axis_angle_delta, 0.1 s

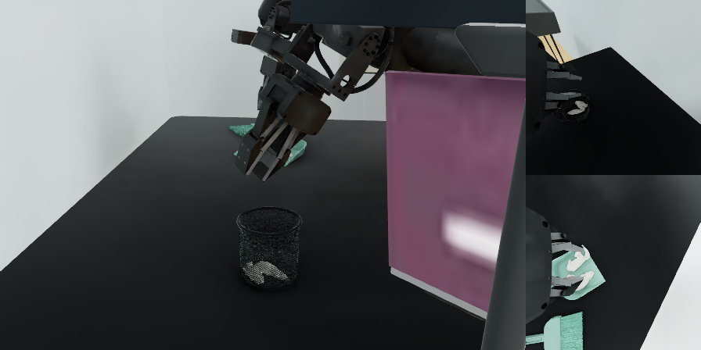R 262 -194 127, 22 13 -97, 50 -87 -1, 51. L 235 348 172, 54 15 -83, -56 -67 -48, 28. Camera 162 1009 401, 9 -94 -34, -100 -10 0

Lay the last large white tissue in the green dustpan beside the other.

done
